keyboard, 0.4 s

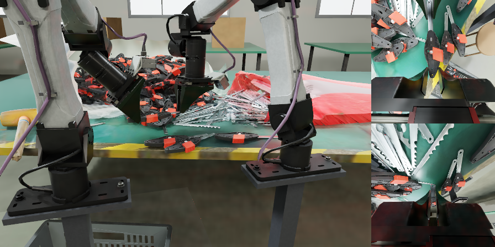R -8 243 764, -4 100 -9, 49 -6 -87, 12. L -133 242 692, 64 72 27, 45 -7 -89, 29. Camera 316, 0 36 93, 100 0 0

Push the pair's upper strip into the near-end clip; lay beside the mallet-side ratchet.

R> a9 s5 x12 L> x29
